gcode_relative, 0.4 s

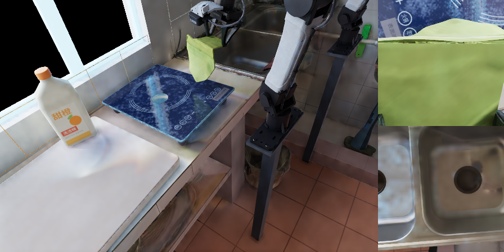R 271 -358 314, 47 1 -88, 0 -100 -1, 98. L 235 278 228, 17 17 -97, 97 -19 13, 65. Camera -201 847 542, 54 -50 -68, -75 -66 -12

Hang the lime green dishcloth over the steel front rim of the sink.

T1 G91 G1 X0.0 Y0.0 Z0.0 A0.0 B0.0 C0.0 S98.2
T2 G91 G1 X0.0 Y0.0 Z0.0 A0.0 B0.0 C0.0 S25.3
